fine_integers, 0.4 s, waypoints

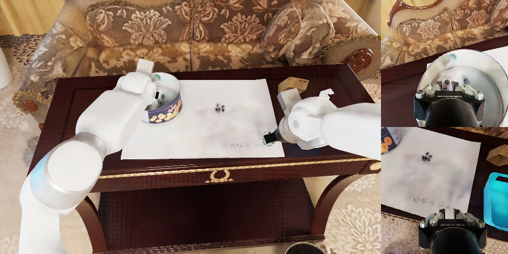R 642 -212 43, 48 6 -87, 24 -97 7, 21. L 890 169 37, 72 -1 -69, -20 -96 -20, 25. Camera 86 58 765, 66 -3 -75, -5 -100 0
64179,-21223,4276,30075,3974,7850,2068,88965,16941,3741,-27711,3967,-11776,2498

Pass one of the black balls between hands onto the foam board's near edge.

64178,-21221,4269,30080,3975,7845,2054,90029,16964,1674,-27698,3956,-11790,2496
